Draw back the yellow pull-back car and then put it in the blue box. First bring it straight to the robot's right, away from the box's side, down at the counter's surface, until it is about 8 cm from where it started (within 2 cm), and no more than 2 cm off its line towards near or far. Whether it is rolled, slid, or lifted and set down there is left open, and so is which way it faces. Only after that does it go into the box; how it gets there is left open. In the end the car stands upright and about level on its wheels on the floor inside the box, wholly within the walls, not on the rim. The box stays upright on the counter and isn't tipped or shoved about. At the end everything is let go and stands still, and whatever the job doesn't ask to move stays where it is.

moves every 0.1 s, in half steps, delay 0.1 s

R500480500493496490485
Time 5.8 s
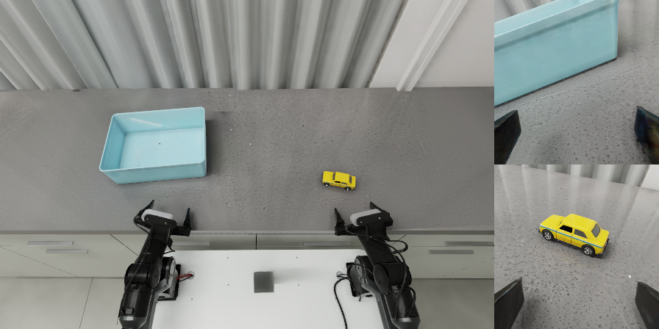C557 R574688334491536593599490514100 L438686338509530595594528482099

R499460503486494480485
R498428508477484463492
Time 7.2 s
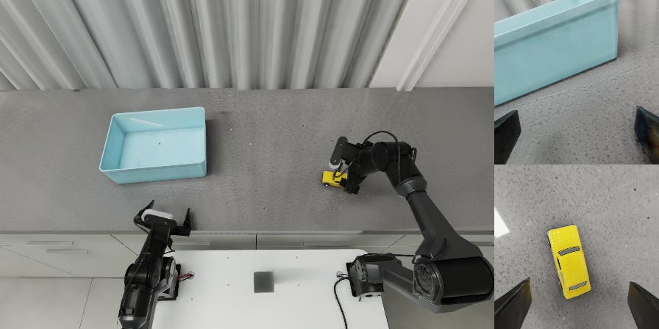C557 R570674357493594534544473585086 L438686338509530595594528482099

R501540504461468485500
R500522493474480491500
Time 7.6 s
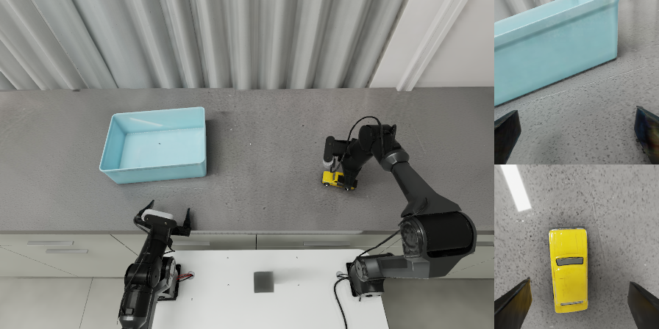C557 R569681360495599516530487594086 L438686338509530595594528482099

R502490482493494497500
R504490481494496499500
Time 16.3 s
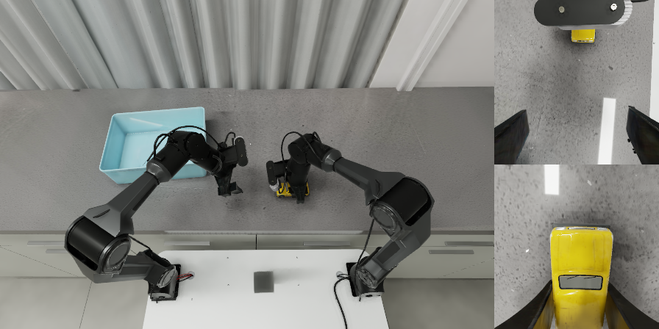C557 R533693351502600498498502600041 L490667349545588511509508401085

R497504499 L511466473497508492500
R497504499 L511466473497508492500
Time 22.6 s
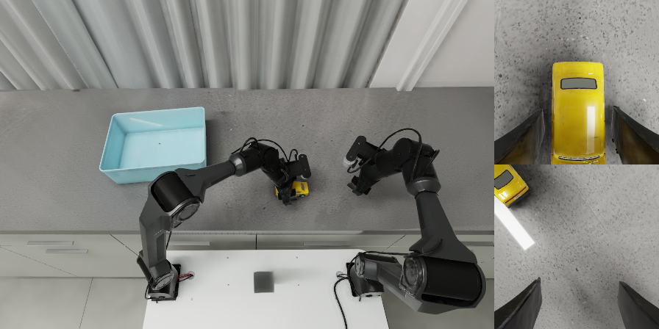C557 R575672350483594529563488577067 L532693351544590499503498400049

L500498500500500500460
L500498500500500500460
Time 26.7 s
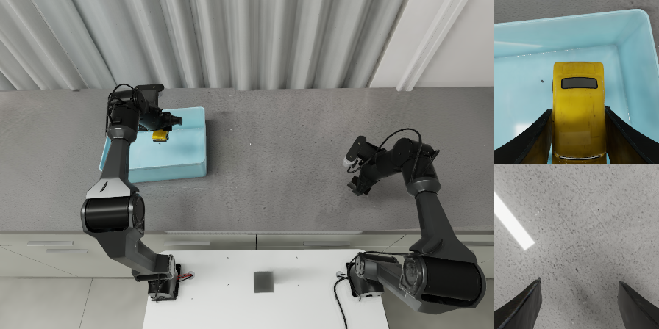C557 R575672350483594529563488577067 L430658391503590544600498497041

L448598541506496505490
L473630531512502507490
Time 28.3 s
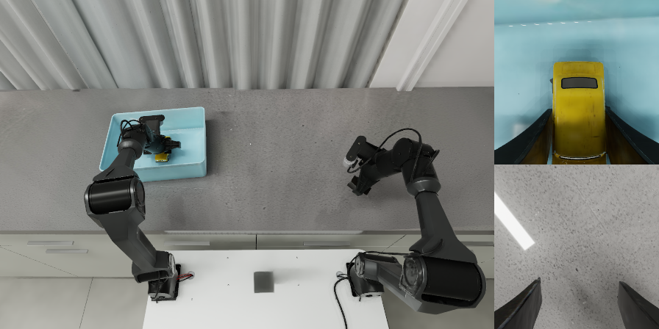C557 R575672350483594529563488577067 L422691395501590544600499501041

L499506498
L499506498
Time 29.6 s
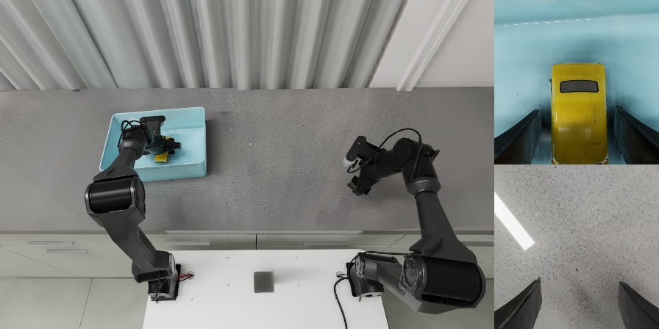C557 R575672350483594529563488577067 L422692395501590544600500500065

L500380493512498499500
L499344491501498497500
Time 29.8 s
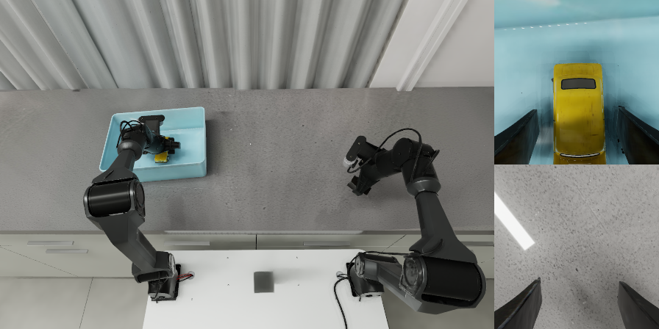C557 R575672350483594529563488577067 L422688394500589546600501499067

L500348490493498497500
L500368486493498497500
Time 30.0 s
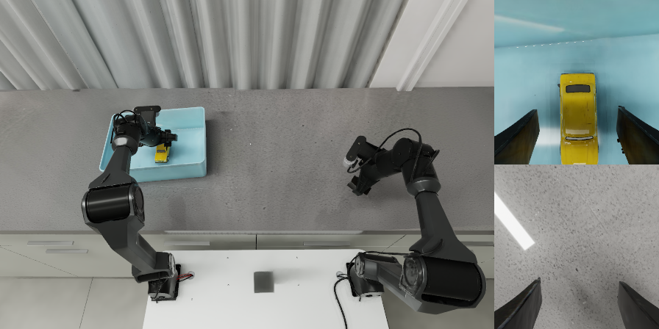C557 R575672350483594529563488577067 L422677395500589546600500499067

L501418487
L502454489
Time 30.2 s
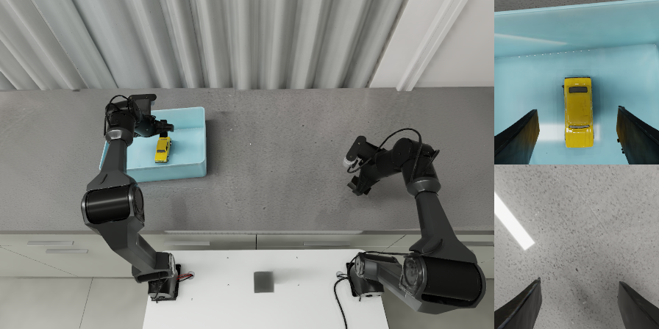C557 R575672350483594529563488577067 L422668394500590544600500498067

L501476494
L501482497
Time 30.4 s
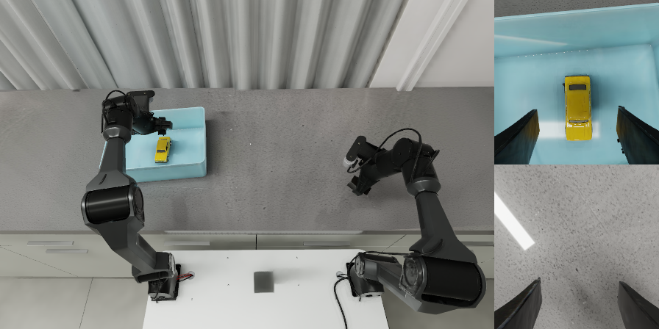C557 R575672350483594529563488577067 L422666394501590543600500498067

L501482497
L502482499
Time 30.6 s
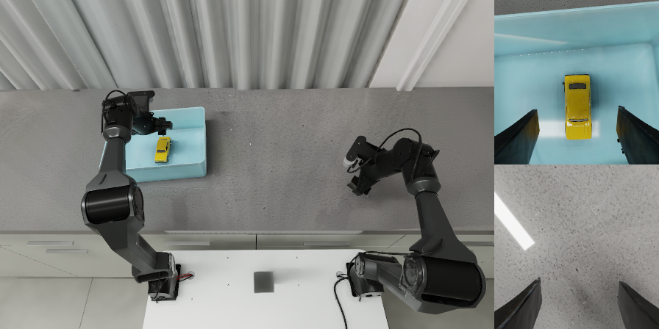C557 R575672350483594529563488577067 L422666394501591542600500498067

L502484499
L502486499
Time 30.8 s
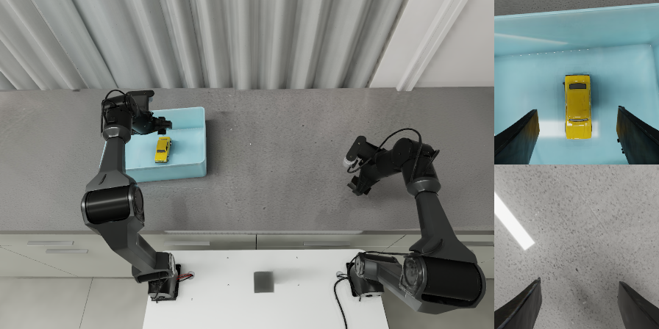C557 R575672350483594529563488577067 L422665394501590543600500499067

L502490499
L502496499
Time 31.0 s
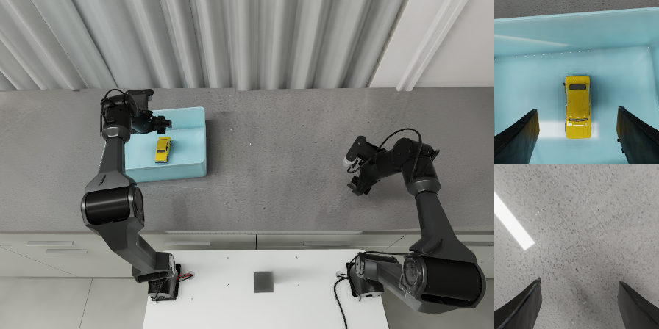C557 R575672350483594529563488577067 L422664394500590543600500500067

hold
hold
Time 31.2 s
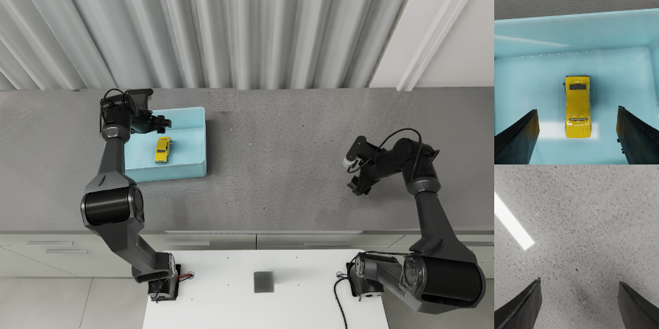C557 R575672350483594529563488577067 L422663393500590544600500500067

hold
hold
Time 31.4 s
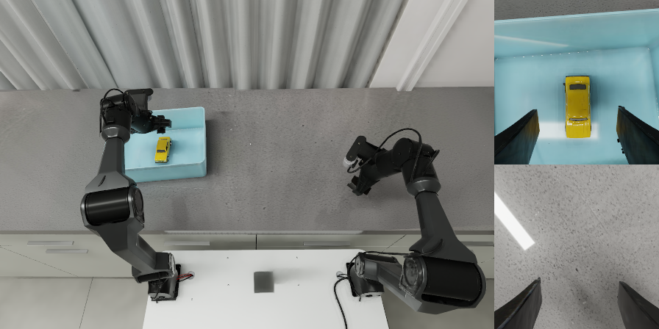C557 R575672350483594529563488577067 L422663393500590544600500500067

hold
hold
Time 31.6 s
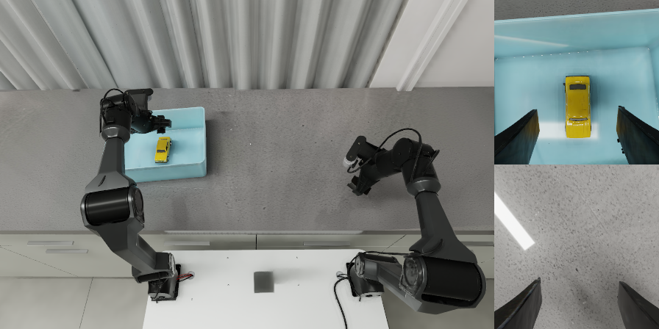C557 R575672350483594529563488577067 L422663393500590544600500500067

hold
hold
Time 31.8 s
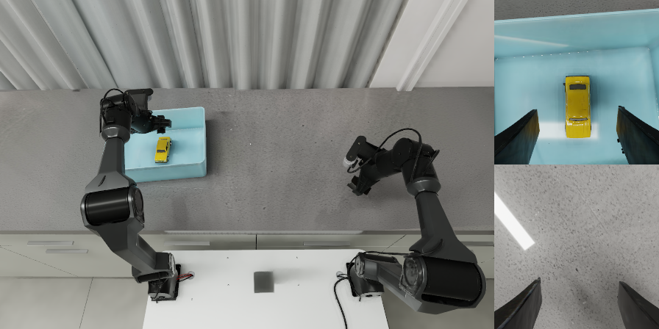C557 R575672350483594529563488577067 L422663393500590544600500500067

hold
hold
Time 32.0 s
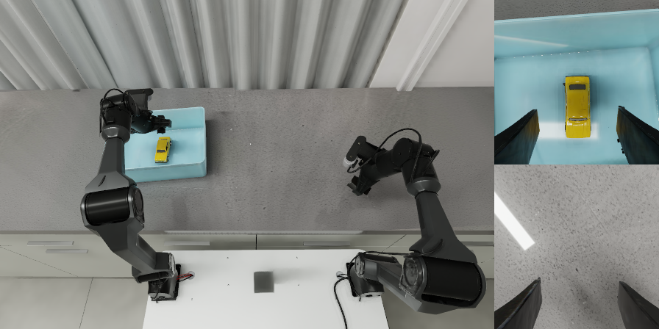C557 R575672350483594529563488577067 L422663393501590544600500500067

hold
hold
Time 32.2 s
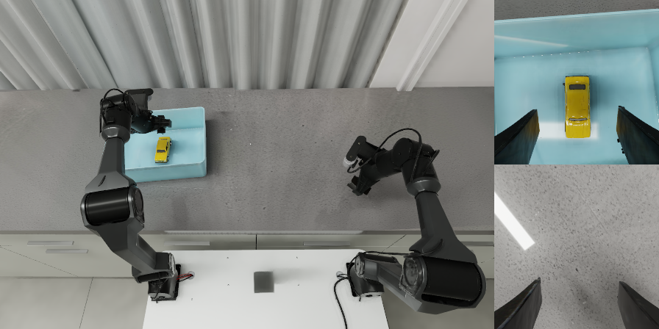C557 R575672350483594529563488577067 L422663393501590544600500500067

hold
hold
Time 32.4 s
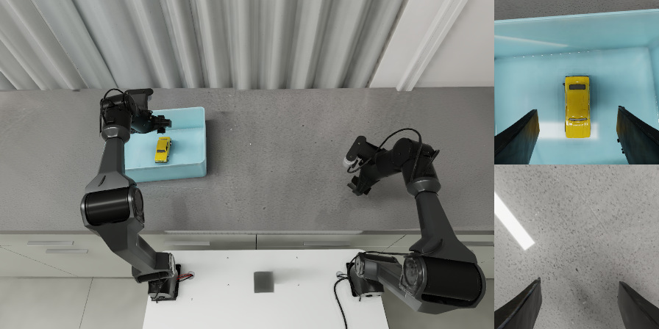C557 R575672350483594529563488577067 L422663393501590544600500500067

done
